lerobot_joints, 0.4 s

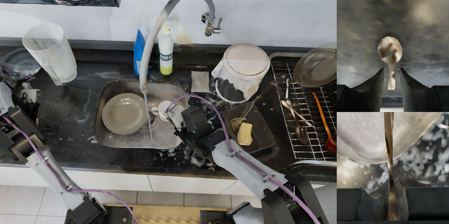R joints 32 81 45 -17 1 -17, 287 -67 67, 52 30 -80, 69 -70 19, 7. L joints 44 145 129 -74 0 44, 316 567 15, -1 0 -100, 0 -100 0, 24. Camera -32 0 849, 48 1 -88, 4 -100 1
{"right_j1.pos": 32.0, "right_j2.pos": 81.3, "right_j3.pos": 45.0, "right_j4.pos": -17.3, "right_j5.pos": 1.4, "right_j6.pos": -16.7, "right_grip.pos": 8, "left_j1.pos": 43.8, "left_j2.pos": 145.3, "left_j3.pos": 129.1, "left_j4.pos": -74.3, "left_j5.pos": -0.1, "left_j6.pos": 43.8, "left_grip.pos": 28}

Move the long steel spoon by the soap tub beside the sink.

{"right_j1.pos": 36.5, "right_j2.pos": 79.9, "right_j3.pos": 44.0, "right_j4.pos": -17.3, "right_j5.pos": -8.6, "right_j6.pos": -33.1, "right_grip.pos": 0, "left_j1.pos": 43.8, "left_j2.pos": 145.3, "left_j3.pos": 129.1, "left_j4.pos": -74.3, "left_j5.pos": -0.1, "left_j6.pos": 43.8, "left_grip.pos": 29}
